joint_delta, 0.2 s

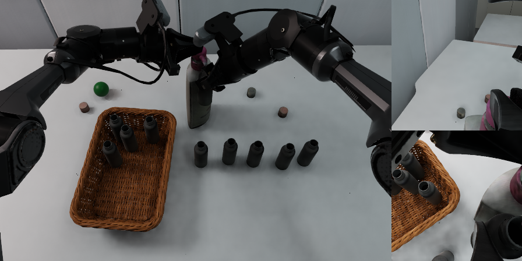R joints 23 120 -102 31 50 -40, 455 -15 201, 29 57 -77, 75 -63 -18, 30. L joints -13 129 -105 89 -58 -75, 503 8 249, 33 -90 -28, -94 -35 3, 9. Camera 3 2 696, 55 1 -84, 0 -100 -1

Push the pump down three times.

R500500500500500500490 L500505504520506491499
